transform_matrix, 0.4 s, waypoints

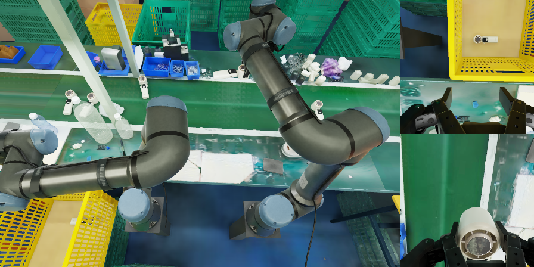R 572 -160 396, -1 0 -100, -99 -11 1, 54. L 87 613 251, 0 1 -100, -3 100 1, 70. Camera -156 34 1023, 52 0 -85, 4 -100 3
right matrix: 0.112 -0.994 -0.006 0.572 -0.994 -0.112 -0.005 -0.160 0.004 0.007 -1.000 0.396; gripper: 0.054
left matrix: -0.999 -0.033 0.004 0.087 -0.033 0.999 0.006 0.613 -0.004 0.006 -1.000 0.251; gripper: 0.070

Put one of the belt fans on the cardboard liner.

right matrix: 0.113 -0.994 0.003 0.530 -0.993 -0.113 0.029 -0.091 -0.028 -0.006 -1.000 0.341; gripper: 0.014
left matrix: -0.999 -0.033 0.004 0.087 -0.033 0.999 0.007 0.613 -0.004 0.007 -1.000 0.251; gripper: 0.071
